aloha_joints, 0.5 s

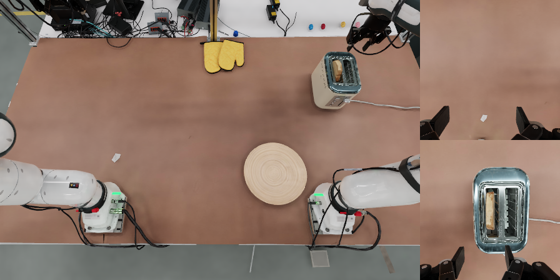R joints 4 3 -10 -105 -1 107 -2, 571 -581 345, -3 -3 -100, -5 -100 3, 59. L joints -2 -5 -3 -88 0 84 -7, 520 482 530, 1 0 -100, 2 -100 0, 89. Camera -89 12 1047, 34 2 -94, 1 -100 -2
[-0.042, -0.081, -0.061, -1.528, 0.007, 1.464, -0.116, 0.99, 0.078, 0.060, -0.181, -1.828, -0.010, 1.865, -0.036, 0.66]

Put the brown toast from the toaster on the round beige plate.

[-0.042, -0.081, -0.061, -1.528, 0.007, 1.464, -0.116, 0.99, 0.058, 0.131, -0.189, -1.898, 0.032, 2.023, -0.073, 0.67]
